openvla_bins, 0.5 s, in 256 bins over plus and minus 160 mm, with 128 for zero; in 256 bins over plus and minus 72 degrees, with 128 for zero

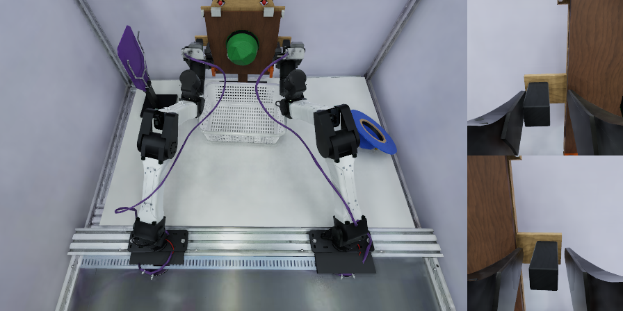R 194 -412 869, 0 -100 0, 100 0 -5, 48. L -123 -418 884, 5 -100 -1, 100 5 -5, 48. Camera 842, -4 -47 -88

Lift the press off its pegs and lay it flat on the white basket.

128 128 128 128 128 128 130 130 128 128 128 128 128 130
